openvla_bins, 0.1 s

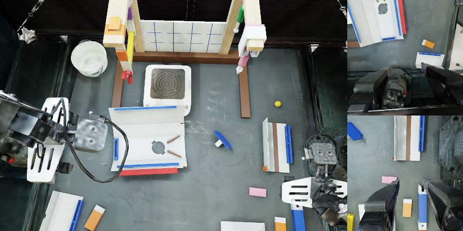R 314 172 701, 0 -6 100, 100 2 0, 43. L -211 73 567, 15 37 92, -5 93 -37, 57. Camera 836, 0 -36 -93

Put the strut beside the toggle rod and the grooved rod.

133 136 130 119 128 128 183 128 128 128 128 128 128 246
